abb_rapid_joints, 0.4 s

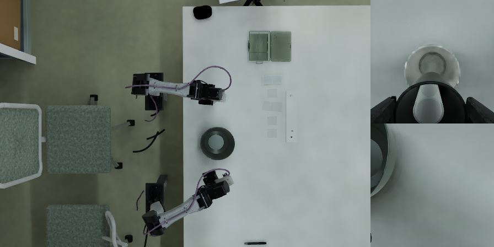R joints 25 89 79 -57 -2 -1, 325 -150 201, 34 20 -92, 45 -89 -3, 89. L joints -7 77 62 -55 0 0, 293 276 172, 35 -4 -94, -11 -99 0, 49. Camera 173 176 1987, -1 -2 -100, 100 0 -1
T_ROB_R: MoveAbsJ [25.5,89.2,78.6,-56.6,-1.8,-0.7], vmax, fine, tool0;
T_ROB_R: g_MoveTo 88.6;
T_ROB_L: MoveAbsJ [-6.5,76.7,62.1,-55.0,0.1,0.0], vmax, fine, tool0;
T_ROB_L: g_MoveTo 49.3;

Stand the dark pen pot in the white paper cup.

T_ROB_R: MoveAbsJ [25.3,87.5,77.2,-56.6,-0.3,-0.3], vmax, fine, tool0;
T_ROB_R: g_MoveTo 89.6;
T_ROB_L: MoveAbsJ [-6.5,76.7,62.1,-55.1,0.1,0.0], vmax, fine, tool0;
T_ROB_L: g_MoveTo 44.5;
